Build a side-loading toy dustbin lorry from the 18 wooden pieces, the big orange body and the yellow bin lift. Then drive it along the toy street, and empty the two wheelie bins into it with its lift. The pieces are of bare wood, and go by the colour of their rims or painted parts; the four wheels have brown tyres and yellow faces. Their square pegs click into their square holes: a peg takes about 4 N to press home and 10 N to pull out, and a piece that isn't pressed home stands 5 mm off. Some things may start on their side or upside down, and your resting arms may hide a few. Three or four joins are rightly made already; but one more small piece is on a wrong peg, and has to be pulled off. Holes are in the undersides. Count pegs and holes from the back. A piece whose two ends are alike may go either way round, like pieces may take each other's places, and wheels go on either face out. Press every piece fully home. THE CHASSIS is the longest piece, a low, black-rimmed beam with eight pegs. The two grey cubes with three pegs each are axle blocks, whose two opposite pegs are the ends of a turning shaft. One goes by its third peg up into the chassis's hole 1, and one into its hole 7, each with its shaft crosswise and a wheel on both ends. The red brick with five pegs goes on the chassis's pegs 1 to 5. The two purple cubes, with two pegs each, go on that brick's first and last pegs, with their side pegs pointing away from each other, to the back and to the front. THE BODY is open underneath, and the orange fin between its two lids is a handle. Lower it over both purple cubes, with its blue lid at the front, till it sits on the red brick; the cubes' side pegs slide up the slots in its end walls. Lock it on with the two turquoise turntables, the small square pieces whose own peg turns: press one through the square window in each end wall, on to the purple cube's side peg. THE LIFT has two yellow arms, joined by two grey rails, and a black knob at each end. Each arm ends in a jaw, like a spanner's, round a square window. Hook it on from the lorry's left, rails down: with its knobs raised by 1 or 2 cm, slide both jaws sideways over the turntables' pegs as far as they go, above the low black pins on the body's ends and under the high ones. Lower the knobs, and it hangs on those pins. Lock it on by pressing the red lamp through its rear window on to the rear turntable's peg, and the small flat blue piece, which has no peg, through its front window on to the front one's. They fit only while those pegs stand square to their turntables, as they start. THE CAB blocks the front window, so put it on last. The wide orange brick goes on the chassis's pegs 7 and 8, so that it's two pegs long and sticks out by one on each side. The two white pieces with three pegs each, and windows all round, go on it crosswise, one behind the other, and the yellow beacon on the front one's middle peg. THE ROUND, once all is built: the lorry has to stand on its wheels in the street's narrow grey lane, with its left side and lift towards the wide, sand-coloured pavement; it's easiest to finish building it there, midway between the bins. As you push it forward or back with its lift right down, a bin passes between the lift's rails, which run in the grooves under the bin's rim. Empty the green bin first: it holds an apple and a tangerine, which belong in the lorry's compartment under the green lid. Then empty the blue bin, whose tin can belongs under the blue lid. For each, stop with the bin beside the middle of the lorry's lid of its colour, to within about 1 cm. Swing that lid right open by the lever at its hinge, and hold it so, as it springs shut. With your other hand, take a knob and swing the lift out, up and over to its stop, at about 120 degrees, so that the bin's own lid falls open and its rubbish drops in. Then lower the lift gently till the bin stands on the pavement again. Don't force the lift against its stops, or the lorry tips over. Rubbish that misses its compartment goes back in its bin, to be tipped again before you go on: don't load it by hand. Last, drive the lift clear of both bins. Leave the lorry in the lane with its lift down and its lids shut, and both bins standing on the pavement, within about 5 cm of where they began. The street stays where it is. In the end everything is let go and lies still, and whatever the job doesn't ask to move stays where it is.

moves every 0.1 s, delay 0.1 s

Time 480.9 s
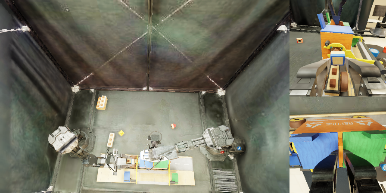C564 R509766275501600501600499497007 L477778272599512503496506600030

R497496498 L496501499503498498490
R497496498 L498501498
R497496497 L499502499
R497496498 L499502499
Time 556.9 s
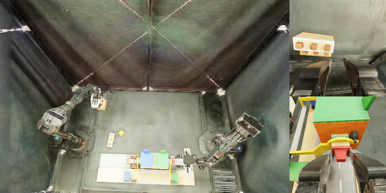C564 R538779272413548503504500600030 L410783369504599486497514599023

L489498531507505479500
L490497529508505480500
L494496521506502486500
L496499519506502488500
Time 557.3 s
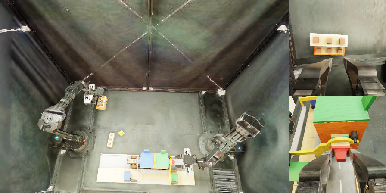C564 R538779272413548503504500600030 L405783377525596491505508600023

L499501519506504488500
L498500518505502490500
L501502511503500494500
L506504506503501497500
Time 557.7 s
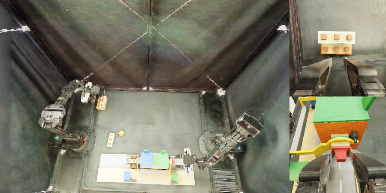C564 R538779272413548503504500600030 L404785381535593493509504600023

L507505504502501498500
L507506501
L508507498500501498500
L509507499
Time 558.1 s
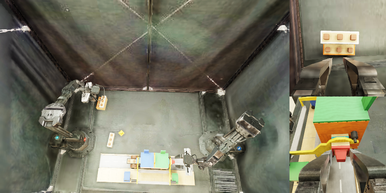C564 R538779272413548503504500600030 L404787382536593495508502600023

L509506499
L508504498
L507501500
L507500499
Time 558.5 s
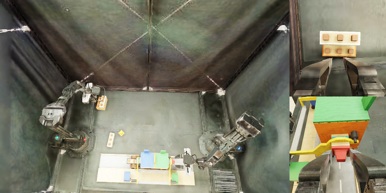C564 R538779272413548503504500600030 L405789382537593495508502600023

L506500499
L506499499
L506500499
L506499499
L506500499
L506500499
L506499499
L506499499
L507500498
L506499499
L506499499
L506499499
L506499499
L506498500
L506499499
L506499499
L506498500
L506499499
L506499499
L506499500
L506499499
L506498500
R502504502500500498490 L511504497501503498500
R504509503501500497490 L515510497501504498500
R505509502 L513509497501503499500
R504508502 L512508498501503499500
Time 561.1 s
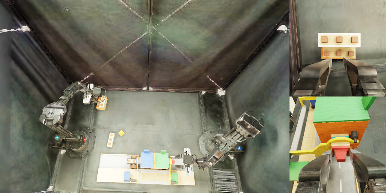C564 R538779272413549503503500600030 L407792381537593495510502599023

R504508503 L511509498
R504507503 L510507498
R504508503 L510506498
R504508502 L510506498
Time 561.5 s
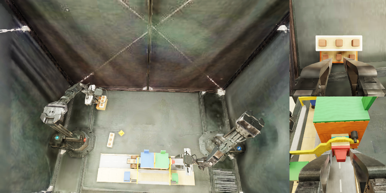C564 R538779272413549503503500600030 L408795381537593495510501599023

R504508502 L508508498
R504507503 L508508498
R504508503 L509507498
R504507502 L509507498
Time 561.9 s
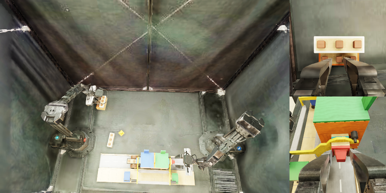C564 R538779272413549503503500600030 L409797381537593495510501599023

R505509503501500497490 L508504499
R505509504501501497490 L507502498
R504508503 L506501498
R504508503 L506501499
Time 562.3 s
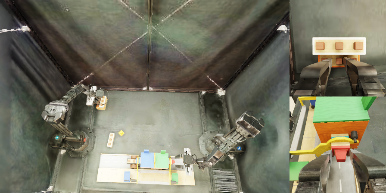C564 R538779272413549503504500600030 L410798381537593495511501599023

R504508503 L507501498500502499478
R504508502 L507500498501502499478
R504507503 L506498498501502500488
R504507502 L505498498501501499488
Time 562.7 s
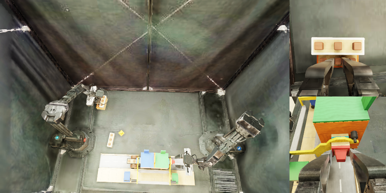C564 R538779272413549503504500600030 L410798381538592495511501599013

R504507502 L505499498501501500488
R504507502 L505498498
R504508502 L505498498
R504508502 L505498498
R503507502 L506498498
R504507502 L506498498
R504508502 L506498498
R504508503 L506498498
R503506502 L506498498
R503507502 L506499498
R503507502 L506499498
R503507502 L505499497
R504507501 L506498498
R504507502 L506498498
R503507502 L505499498
R503507503 L506498498
R504507502 L506499497
R503507502 L506498498
R503507501 L506498498
R504508501 L506498498
R504507502 L506498498
R504507503 L505498498
R504507503 L506498498
R503507502 L506499498
R503507502 L506499497
R504508502 L506499498
R503507502 L506498498
R504508503 L506498499
R504507502 L506499498
R503507502 L506499498
R503507502 L506498498
R503507502 L507497498
R504507502 L506485499
R503507502 L506471501502501499490
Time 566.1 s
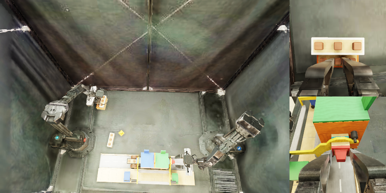C564 R538779272413549504504499600030 L410798380537593494511502599013

R504507502 L512468491503501498490
R503507503 L518469481503501498490
R504507502 L518478479
R504508502 L520486473
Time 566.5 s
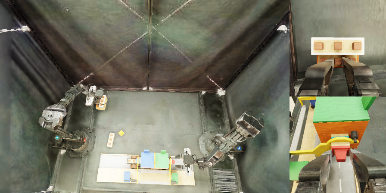C564 R538779272413549504504499600030 L413789375538592495511501599013

R504508502 L522490467501500498490
R504507502 L524490463
R503506502 L519491474502501498490
R504507502 L519492474502501498490
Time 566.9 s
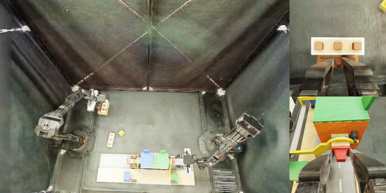C564 R538779272413549504504499600030 L418787364538592495511501599013

R503506501 L521492470502500498490
R504508502 L524491464502500497490
R503506502 L519493473502500497490
R504508502 L518494473
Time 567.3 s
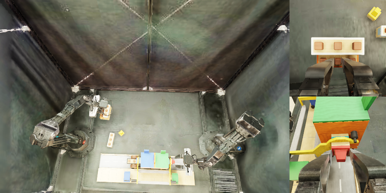C564 R538779272413549504504499600030 L424785354539592496510500599013

R503507503 L519493469
R504507502 L523492463
R504507502 L518495472
R503507502 L517495473502501498490
